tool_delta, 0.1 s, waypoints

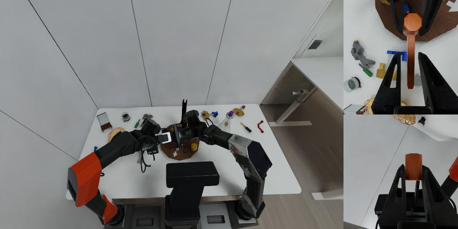R -46 660 360, -89 46 4, 20 46 -87, 17. L -84 655 350, 28 82 50, 22 46 -86, 19. Camera 831, -2 79 62, 100 2 0

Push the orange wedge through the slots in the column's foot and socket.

R500500500499500499483 L501499460500501500501
